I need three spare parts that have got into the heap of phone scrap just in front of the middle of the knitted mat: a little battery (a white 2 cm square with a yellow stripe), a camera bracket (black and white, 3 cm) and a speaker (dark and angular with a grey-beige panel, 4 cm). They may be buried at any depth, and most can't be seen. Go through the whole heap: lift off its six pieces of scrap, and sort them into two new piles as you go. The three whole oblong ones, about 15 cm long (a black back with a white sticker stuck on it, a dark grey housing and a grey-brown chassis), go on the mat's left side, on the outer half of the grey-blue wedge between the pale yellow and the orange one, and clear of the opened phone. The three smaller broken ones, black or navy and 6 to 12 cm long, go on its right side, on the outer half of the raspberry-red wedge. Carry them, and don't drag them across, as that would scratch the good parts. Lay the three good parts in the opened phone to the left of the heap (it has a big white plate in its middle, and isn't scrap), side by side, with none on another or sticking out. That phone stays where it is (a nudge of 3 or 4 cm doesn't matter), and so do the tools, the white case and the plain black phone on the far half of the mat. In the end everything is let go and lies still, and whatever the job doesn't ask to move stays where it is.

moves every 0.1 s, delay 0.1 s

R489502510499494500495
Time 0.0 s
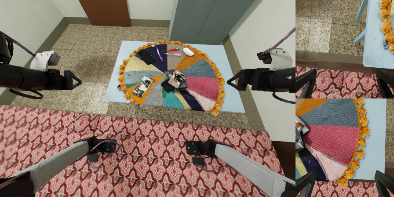C568 R594575294503589546600500495090 L414578297502589545600498501090

R478504521497489500495
R479503521498489500500
R476501523498488500494
R473500522499487500494
R474497521500487500500
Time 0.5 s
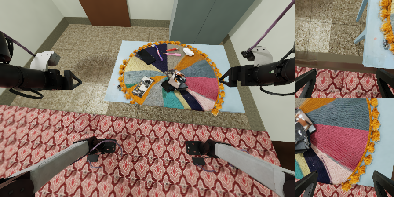C568 R585578302496591542600500508081 L414578297502589545600498501090

R471502520499486500494
R468503520499485500494
R468501518499486500500
R466503519499486500493
R464504518499486500493
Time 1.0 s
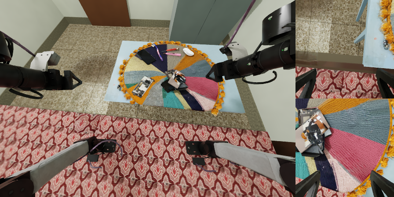C568 R574581309490593536597500525073 L414578297502589545600498501090

R466504516499486500500
R466504514499487501494
R469504512500488501494
R469503510500488501500
R472502509500489501500
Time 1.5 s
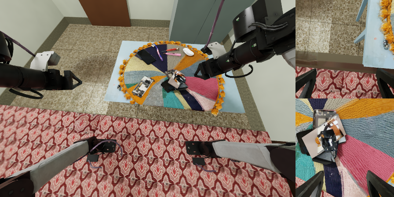C568 R561584314486594531592501540064 L414578297502589545600498501090

R480500508500492501500
R483500506500494501500
R484499504500494502500
R484500503500494502500
R484500503500494502500
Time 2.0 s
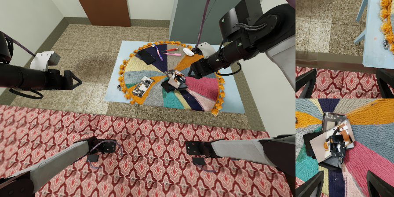C568 R556585316484594529589501545064 L414578297502589545600498501090

R485500503500494501500
R484500504500494501500
R485500504500495501500
R488500503500496502500
R491499502500496502500
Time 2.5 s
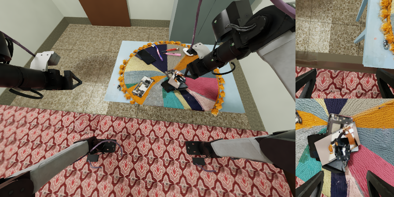C568 R552586316483595528587501549064 L414578297502589545600498501090

R493498502501497502500
R493498502501497502500
R493498502501497501500
R493498501
R494498501
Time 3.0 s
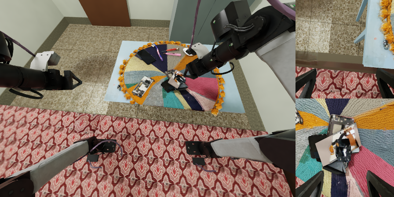C568 R551586316482594528587501550064 L414578297502589545600498501090

R496499501
hold
hold
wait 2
R500510499494500499495
R500521498488500497495
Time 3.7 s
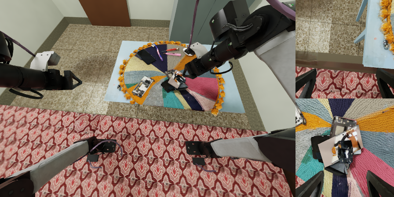C568 R550586317481594528586502552062 L414578297502589545600498501090

R500533497483500495500
R501539493480500494500
R501535491482500494500
R503529492485500495500
R504521493489501496500
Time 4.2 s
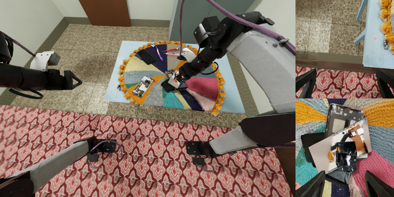C568 R549600319486599509585507552060 L414578297502589545600498501090

R504518493491501497500
R504514494492501497500
R504512494493501497500
R504510493494501497500
R504508493494501498500
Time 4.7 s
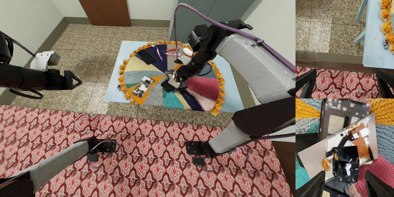C568 R548605319488599503585509551060 L414578297502589545600498501090

R505505492495501498500
R505505492495501498500
R505504492496501498500
R505503492496501498500
R505503492496501498500
R504503492496501498500
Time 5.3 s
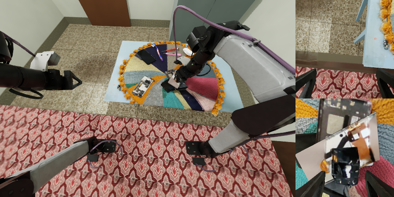C568 R549606319488599502586509551060 L414578297502589545600498501090

R504503494497501498500
R503503496
R503503498
R502503499
R502502499499501499495
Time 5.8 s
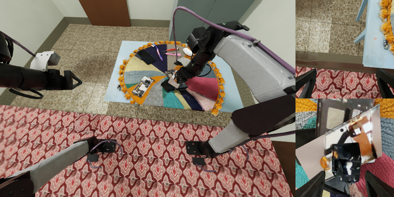C568 R549606318489599500586509551060 L414578297502589545600498501090

R501501500500501500495
R501501500500500500492
R500501500500500500492
R500499501500500500492
R500499501501500500492
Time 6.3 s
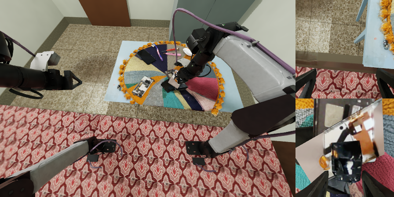C568 R550607317490599499586509550048 L414578297502589545600498501090

R500499501501500500492
R500499501500500500492
R500499501501500500492
R500499501501500500492
R500499501500500500495
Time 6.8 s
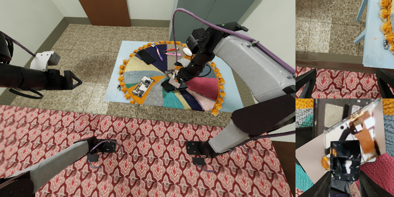C568 R550607317490599499586509550041 L414578297502589545600498501090

R500499501500500500506
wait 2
R500493501502500501500
R500487500504500501500
R500478498507500502500
R500469497509500503500
R501461495512500503500
R501457494513500504500
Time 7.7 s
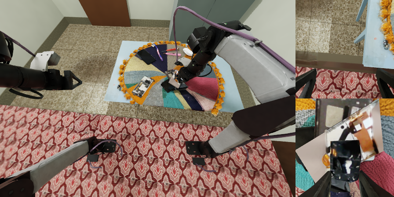C568 R550603317489599503586508551041 L414578297502589545600498501090

R501465495511500503500
R501476497507500502500
R500486498504500502500
R500490499503500501500
R499490499503500501500
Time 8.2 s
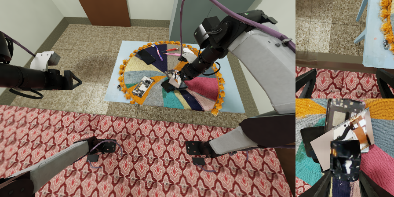C568 R550597316487599509586506551041 L414578297502589545600498501090

R499490499503500501500
R500490499503500501500
R500491499503500501500
R500493499
R500496500
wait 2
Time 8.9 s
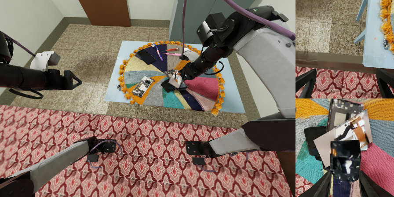C568 R550594315487598512586506551041 L414578297502589545600498501090

R499502501
R499502501
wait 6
R514497500503497500500
R528493499507494500500
R526493498506494500500
R531492495508492499500
R532494496509489498500
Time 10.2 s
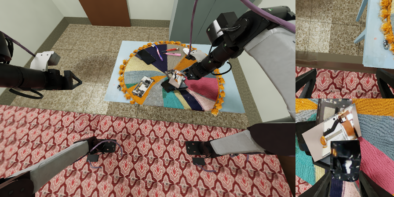C568 R559592316487598516585503552041 L414578297502589545600498501090

R527499495507489498500
R532500495508488497500
R533502495508486497500
R527502494507488497500
R529503494507487496500
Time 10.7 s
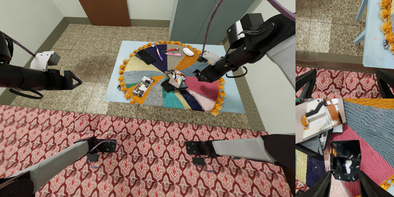C568 R573593313489597521580496560041 L414578297502589545600498501090

R530505492508486496500
R524506492506487497500
R527510492505488496500
R526515493504487496500
R521516493502488497500
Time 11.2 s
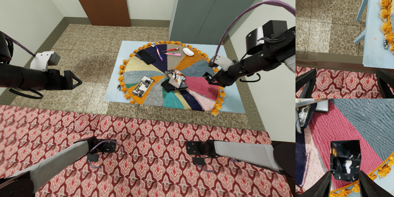C568 R585596310492597524573489568041 L414578297502589545600498501090

R516520496499490499500
R509521500498491500500
R504522500497492501500
R501526500494494502500
R500526500493496503500
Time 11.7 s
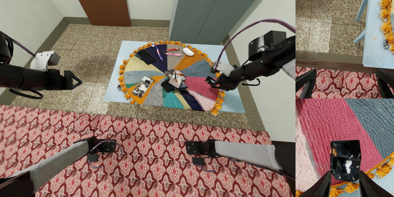C568 R591602309492597521567489573041 L414578297502589545600498501090

R499525500493497503500
R498520499495498503500
R497517498495498503500
R497516498495498503500
R497518498494498503500
